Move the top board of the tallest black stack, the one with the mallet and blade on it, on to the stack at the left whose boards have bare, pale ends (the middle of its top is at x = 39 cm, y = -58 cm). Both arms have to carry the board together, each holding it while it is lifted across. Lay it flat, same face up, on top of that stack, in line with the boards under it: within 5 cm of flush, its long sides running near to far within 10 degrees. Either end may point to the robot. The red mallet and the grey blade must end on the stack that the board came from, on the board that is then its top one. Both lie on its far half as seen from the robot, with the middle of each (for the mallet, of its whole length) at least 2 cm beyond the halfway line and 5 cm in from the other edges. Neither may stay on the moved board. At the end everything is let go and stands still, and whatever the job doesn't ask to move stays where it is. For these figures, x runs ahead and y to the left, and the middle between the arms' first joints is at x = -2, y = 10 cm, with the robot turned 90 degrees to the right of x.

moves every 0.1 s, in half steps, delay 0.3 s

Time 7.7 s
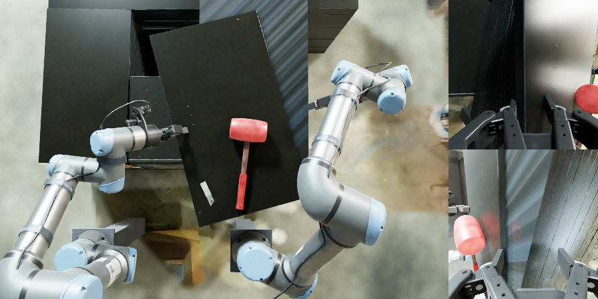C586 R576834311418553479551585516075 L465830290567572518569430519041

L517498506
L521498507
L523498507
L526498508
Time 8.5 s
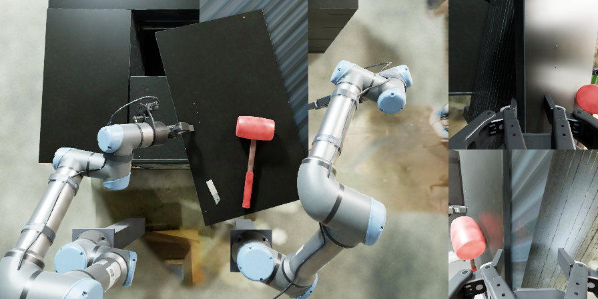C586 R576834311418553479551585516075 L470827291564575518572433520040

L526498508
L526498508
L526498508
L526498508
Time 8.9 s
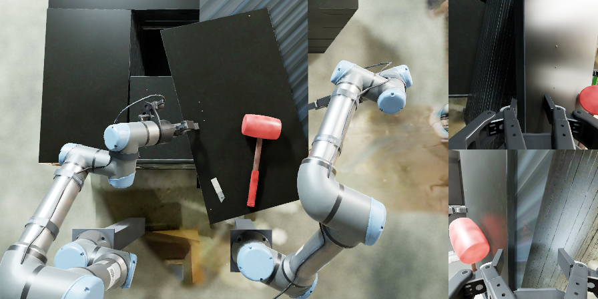C586 R576834311418553479551585516075 L475827293563575518572434520040

L526496510
L526496508
L526498508502500500490
L524498509
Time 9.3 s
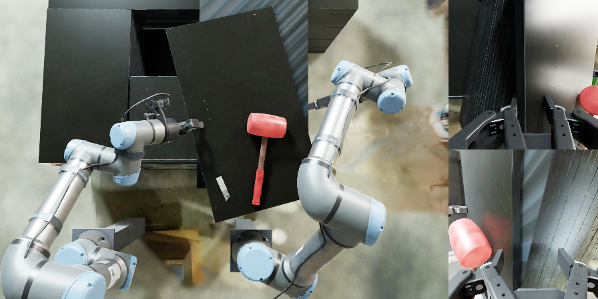C586 R576834311418553479551585516075 L479827294563575518572434520039

L524498511
L524496511
L526498510502500500490
L526498508
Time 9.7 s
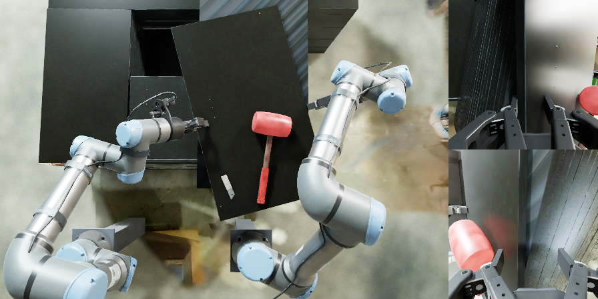C586 R576834311418553479551585516075 L483827296563575519572434519039

L517498506
L515496506
L515496506
L517498506
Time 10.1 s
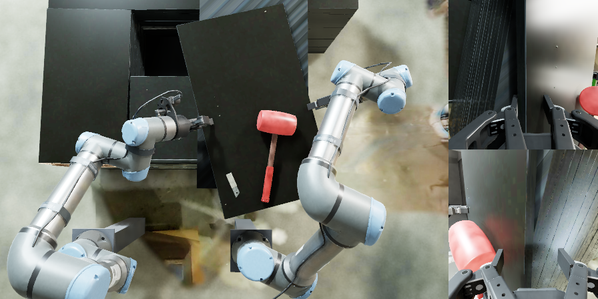C586 R576834311418553479551585516075 L487827297563575519573434519038

L515498506
L513498508502500500490
L515498508
L513498504
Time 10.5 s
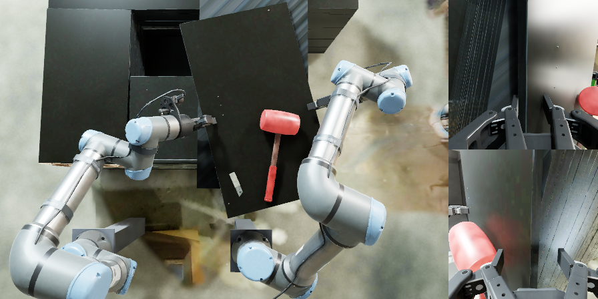C586 R576834311418553479551585516075 L489827298563575519573434519037

L512498502
L511498504
L511498506
L509498507
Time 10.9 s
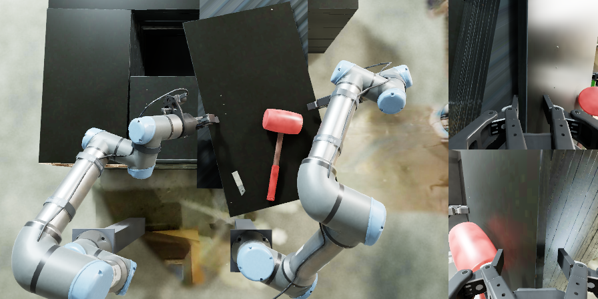C586 R576834311418553479551585516075 L491827298563575520573434519037

L509498503
L507498503
L506498501
L507498503
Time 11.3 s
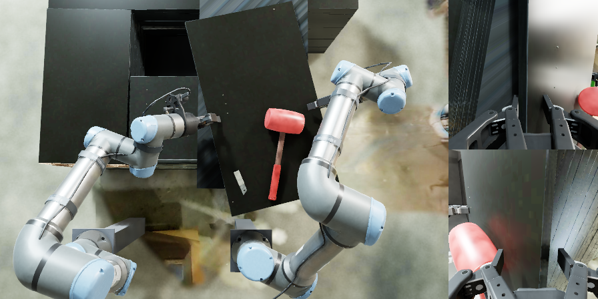C586 R576834311418553479551585516075 L493827299563575520573434519036

L507498503
L507498505
L507498503
L509498503502500502490
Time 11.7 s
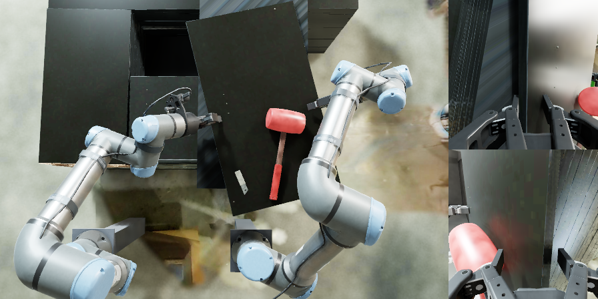C586 R576834311418553479551585516075 L494827299563575520573434519036

L508498501
L509498503
L507498503
L507498505
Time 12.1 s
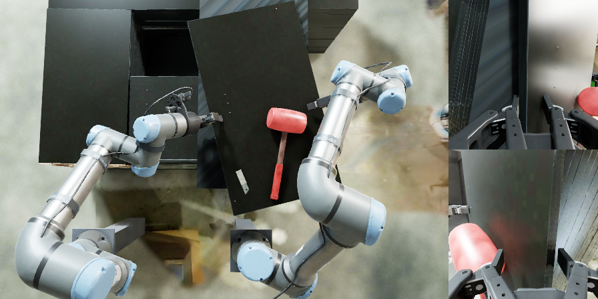C586 R576834311418553479551585516075 L495827300563575520573434518036

L505498503
hold
hold
hold
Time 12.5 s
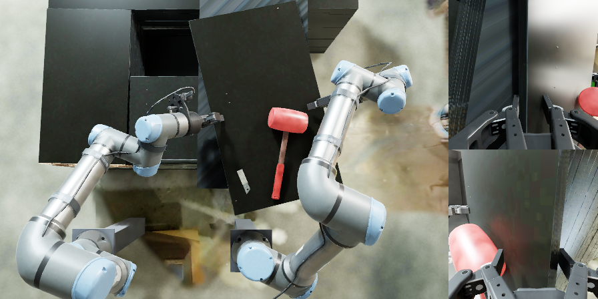C586 R576834311418553479551585516075 L496827300563575520573434518036

L500500500
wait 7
R509506503500504498500
R517510506499506496500
R517508504500506498500
R508504501
hold
R500504500
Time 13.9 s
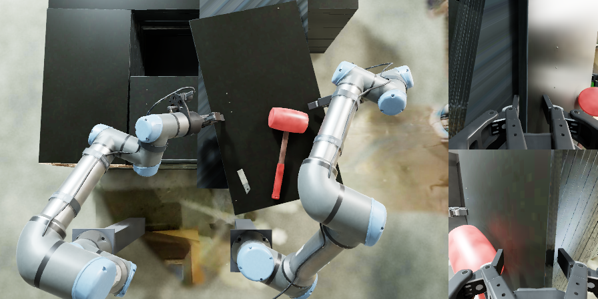C586 R577835312418554481552584515075 L496827300563575520573434518036

R500504500
R500504500
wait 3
R502500500500500500460
R500500502500500500460
R500500502500500500460
R500500502500500500460
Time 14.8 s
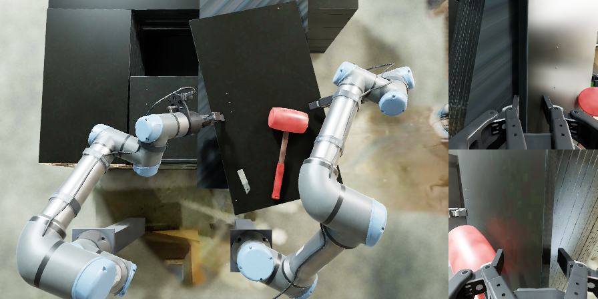C586 R578835312418554482552584515074 L496827300563575520573434518036

R500500502500500498460
R500500502500500498460
R500500502500500498460
hold
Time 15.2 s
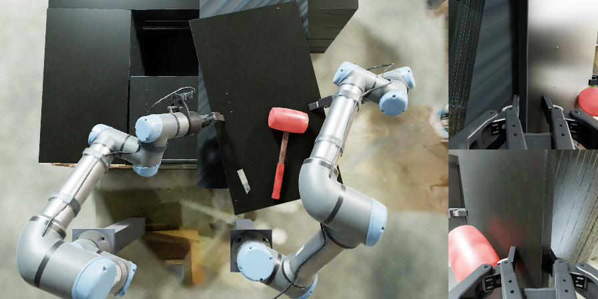C586 R578835312418554482552584515043 L496827300563575520573434518036

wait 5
R500500500
hold
hold
hold
R500498500
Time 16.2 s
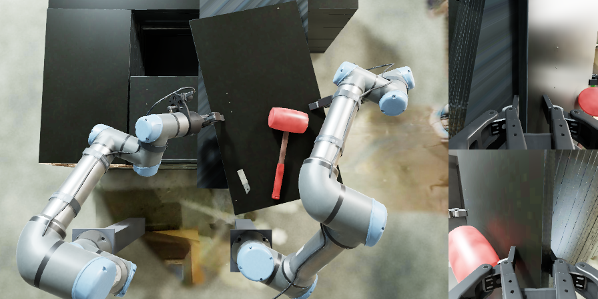C586 R578835312418554482553584514043 L496827300563575520573434518036

R500496498
R500494498
R500494498
R500494498
R500494498
R500494498
R500494498
R500494498
R500494498
R500494498
R500494498
R500486500 L500496500
R502478500500500498490 L500492500499500496490
R502470500499500496490 L500490500
R500468500501500494490 L500488500501500494490
R500470500 L500488500
R498474502 L500490500501500496490
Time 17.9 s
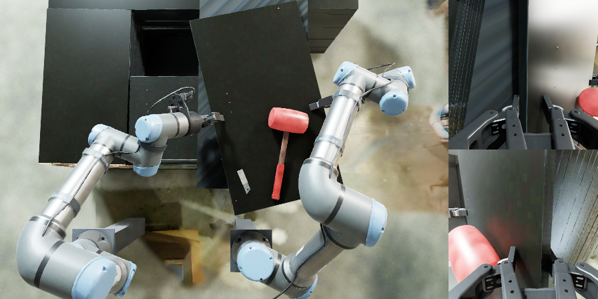C586 R578834312419555481553584514042 L496827300563575520572434518035

R498476502499500496490 L500490500
R498474502 L500490500499500496490
R498476502 L500490500
R498478502502500498490 L502490500
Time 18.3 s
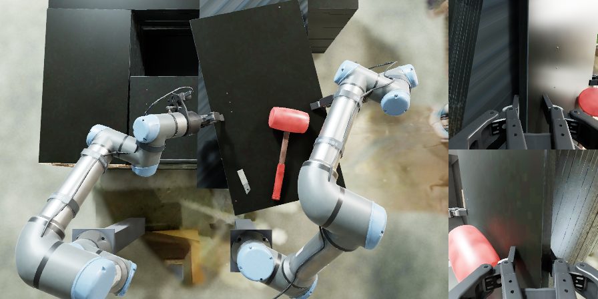C586 R578831311420557481555582514042 L496825300565573520571432518035

R498478502 L502492500500500498490
R498478502 L502492500
R496480503502500498490 L500490500501500496490
R496482501 L500490500
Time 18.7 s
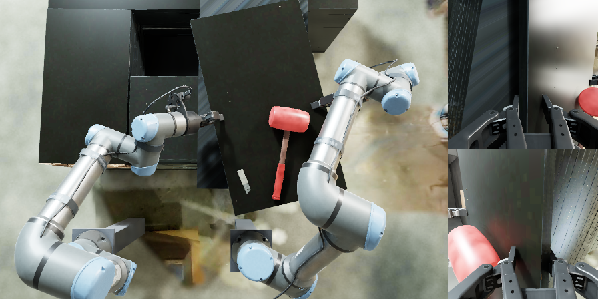C586 R578829312421558481556582513042 L496825300566572520570431518035

R496484501 L500492500
R498486500 L502494500
R498486500502500498490 L502492500
R498484500 L502492500
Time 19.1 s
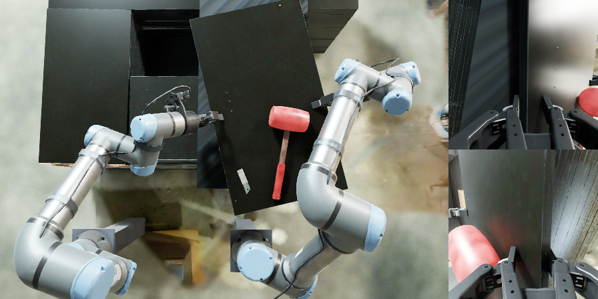C586 R578826312421559481557581513042 L496824300567571520569430518035

R498484502 L502492500500500498490
R498486502 L502492500
R496484503 L502492500
R496486501500500498490 L502492500
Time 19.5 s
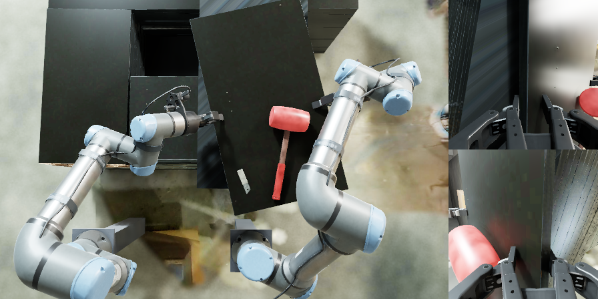C586 R579825311422560481558580513042 L496823300567571520569430518035

R496484503 L502492500500500498490
R496484503 L502492500
R496484503 L502490500
R496484501502500498490 L502492500502500498490
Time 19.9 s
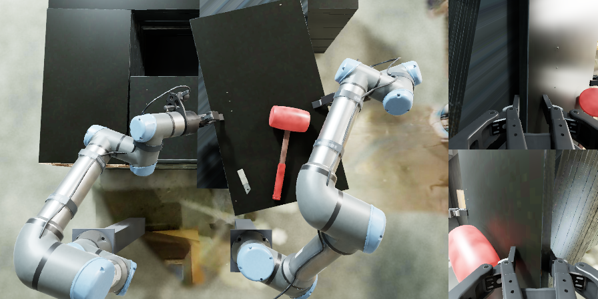C586 R579825311422560481558580513042 L496823300568571520568429519034

R496484501 L502492500
R496486503 L502492500
R496492501 L502494500
R496492501 L502494500
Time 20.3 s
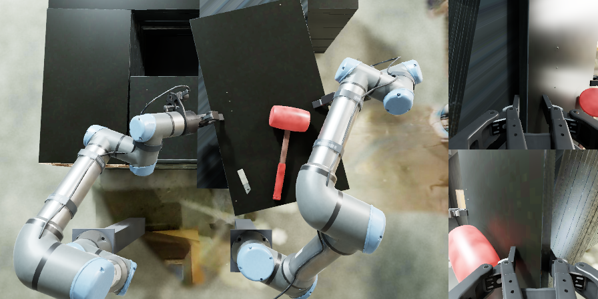C586 R579823312423561481559579513042 L496823300568570520568429519034

R496492501 L502494500
R496492501 L502494500
R496492501 L502494500
R496492501 L502494500
R496492501 L502494500
R482492503 L488494502
R468492503 L472494504
R446490504 L450494506502502498490
R438490503502502500490 L442494507
R424490504 L429494511500504498490
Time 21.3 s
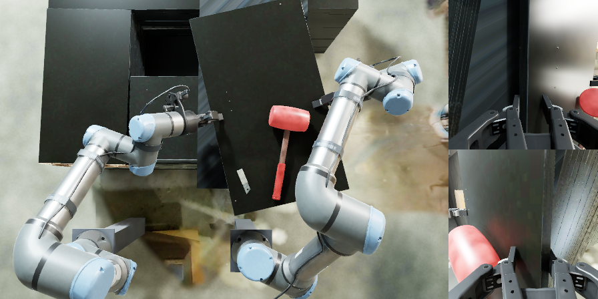C586 R578823312423561481560579513042 L495822301568570520568429519034

R418490504500504500490 L423494512
R412488505 L417494511500504500490
R411490503500504500490 L417494511502504500490
R412490505 L417496511
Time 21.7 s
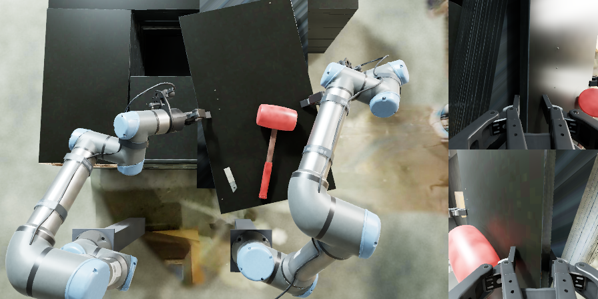C586 R567823312423561482560579513042 L483822302569570519567428518034

R412490505 L417496511500504498490
R412488507502502500490 L419496510
R412488505 L417494511500504498490
R411490503502504500490 L417496511
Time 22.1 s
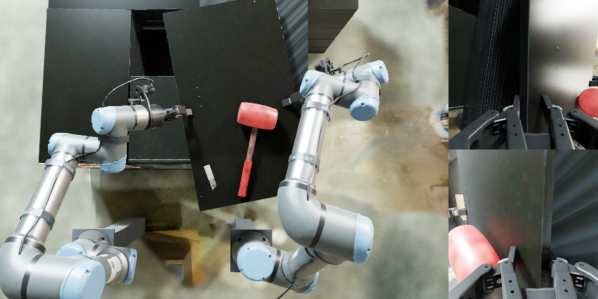C586 R553823313423561483560579511042 L470822304569570518568428517034

R410490506 L417494511502504500490
R411490503500504500490 L417496513
R410490508 L419494512500504500490
R412488505502504502490 L419494512500504498490
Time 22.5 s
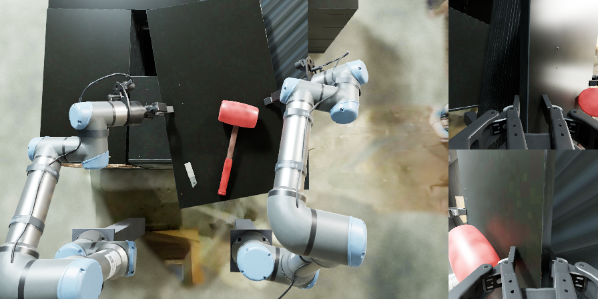C586 R538822314423561485561579511042 L454821307570570517568428516033

R410488506 L417494513
R410488504502504502490 L419494512502504498490
R410488506 L417494515
R410488506500504500490 L417494515502504500490
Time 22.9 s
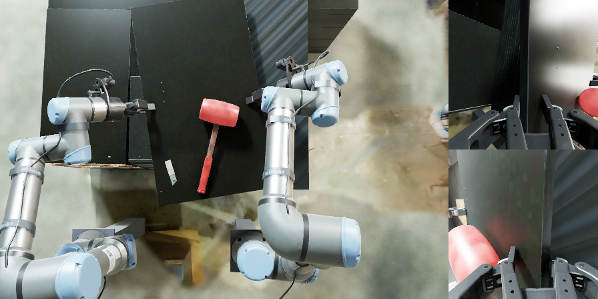C586 R520822315422562486561579509042 L437821309570570515568428514033

R410490506 L419496512
R410490504 L417496513500504498490
R410490504502502502490 L419496512
R410488504 L417496515500504498490
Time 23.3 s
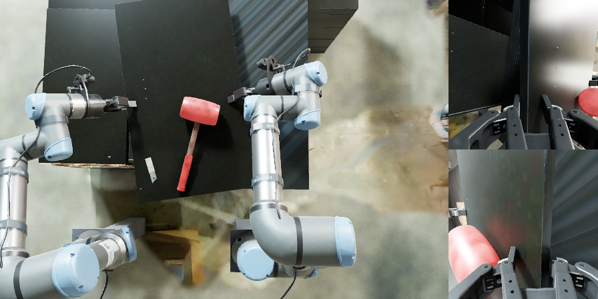C586 R505822316422562488561579508042 L421821312570569514568428512033

R410490504502504502490 L419498512500504500490
R408488504 L417498513
R408490504500504500490 L417498511500504500490
R410488504 L419498512
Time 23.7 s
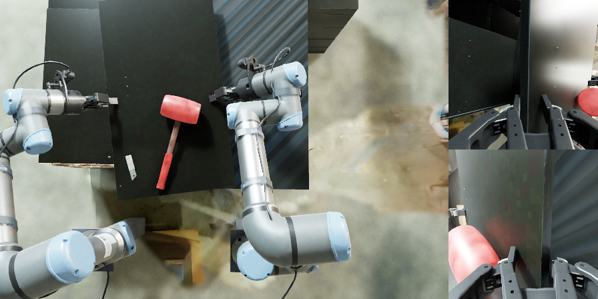C586 R490821316422562490562579507042 L405820314571569513568428511033

R410490504500502502490 L419500512500504498490
R410492504502502502490 L419500512
R408490504 L417498513500504498490
R407492502502502500490 L419498510
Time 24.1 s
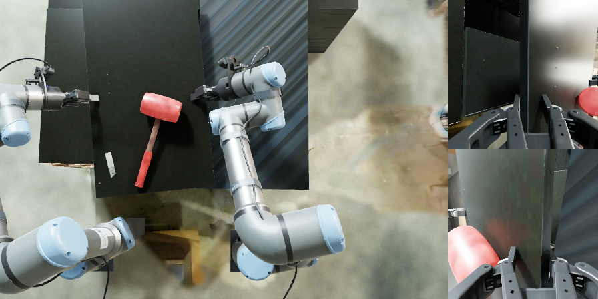C586 R474821317422562491562578506042 L390820316571569512569428509033

R410492504500502500490 L419498512498504500490
R408492504 L419498512
R408490504500502502490 L419498512500504498490
R408490504 L419498510
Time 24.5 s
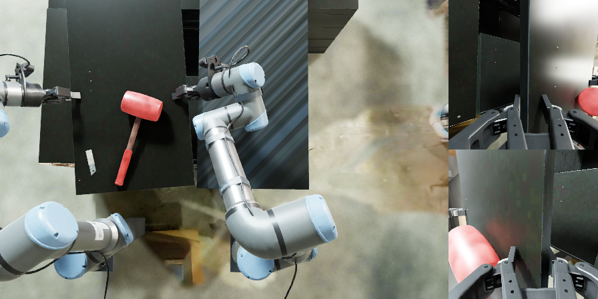C586 R459821318422562493562578505042 L374820319571569511569428508033

R407490502502504502490 L419498512500504498490
R408490504 L419498512
R407490502 L419500512498504498490
R408490506500502502490 L421500510
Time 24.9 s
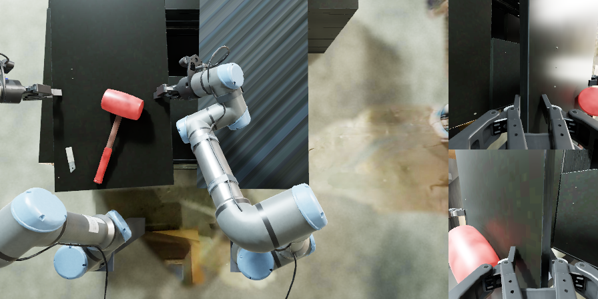C586 R443820319422562494562578503042 L359820321572569510569428506032

R408490504 L421498510500504498490
R407490502 L421498510
R407488502502502502490 L421498510500504498490
R413490501 L427500511498504498490
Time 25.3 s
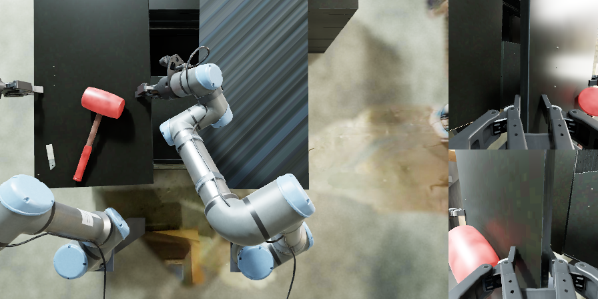C586 R427820320422562496562578502042 L343819324572569508569428505032

R419490502 L433500510
R436494504502502502490 L449504508
R444494502 L456504507500502498490
R466494501 L479504505
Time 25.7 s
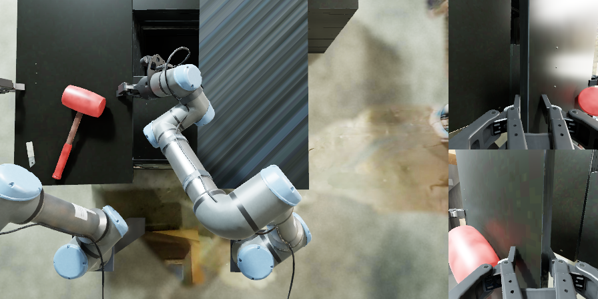C586 R412820321422562498562578501042 L328819326572569507569428504032

R482490501 L494500501
R493490497 L506500497
R493490497 L508500497
R493490497 L508500497
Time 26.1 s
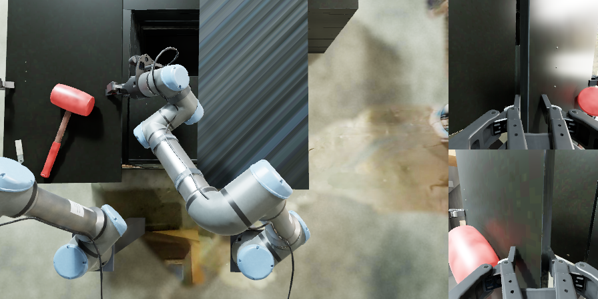C586 R405821321422563499563578501042 L320820328572569506569428503032

R494490499 L508500497
R494490499 L508500497
R494490499 L508500497
R479492497 L496504501498502498490
R463494497 L484510502
R442502503 L463518510496504499490
R432508506 L453524513
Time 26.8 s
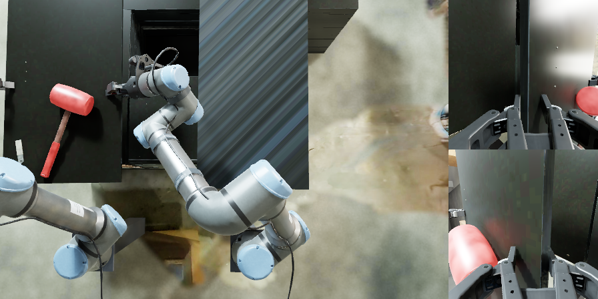C586 R404821321422563499563578501042 L320820328572569506569428503032

R423526516503500504490 L443542523
R422542518501502504490 L441556527498502498490
R429568527 L451582538
R442582531 L462596540500504498490
